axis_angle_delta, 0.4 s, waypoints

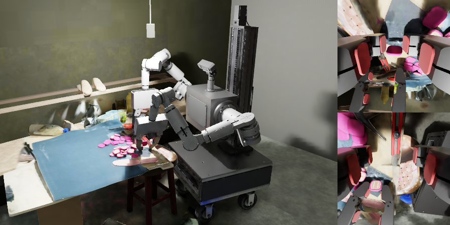R 458 -166 64, 3 1 -100, -99 -13 -4, 106. L 499 -29 34, -3 -55 -84, 100 -5 0, 47. Base. Camera 1003 1545 855, -36 -87 -34, -92 39 0

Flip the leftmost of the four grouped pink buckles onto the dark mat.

right position: 0.0 0.0 0.0; rotation: -0.90 0.10 0.43 0.1
left position: -0.1 0.0 -0.3; gripper: 4.6
base: 0.0 0.0 0.0
